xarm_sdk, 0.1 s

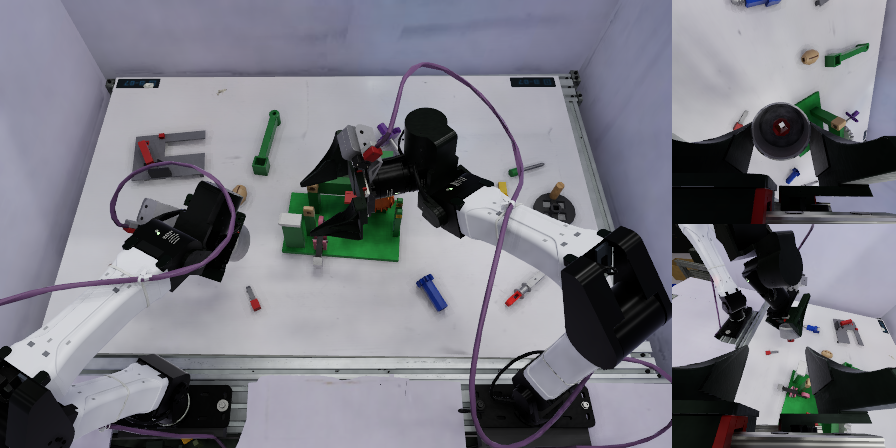R 252 57 278, -20 98 -5, 98 21 6, 83. L 263 219 142, 58 19 -79, 79 -37 49, 72. Camera -155 3 955, 48 2 -88, 0 -100 -2
right.set_servo_cartesian([251.8, 56.8, 277.6, 127.3, -85.5, 154.5])
right.set_gripper_position(844)
left.set_servo_cartesian([263.2, 219.3, 142.2, 148.4, -21.7, 77.6])
left.set_gripper_position(731)

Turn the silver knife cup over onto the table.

right.set_servo_cartesian([253.8, 61.3, 281.2, 121.1, -86.0, 161.0])
right.set_gripper_position(846)
left.set_servo_cartesian([274.7, 179.7, 184.5, 134.6, -12.8, 74.7])
left.set_gripper_position(315)
